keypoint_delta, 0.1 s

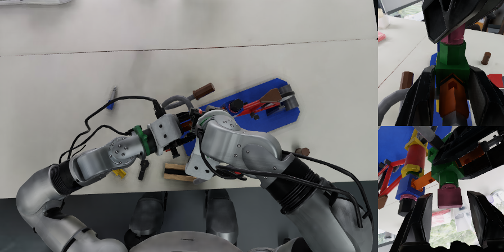R 26 598 107, -10 92 38, -96 -19 22, 33. L 14 643 105, 89 25 38, 39 0 -92, 26. Camera 862, -1 99 15, 100 1 0

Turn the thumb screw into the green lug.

R502499501504502499496500501 L500500500490500524510500476
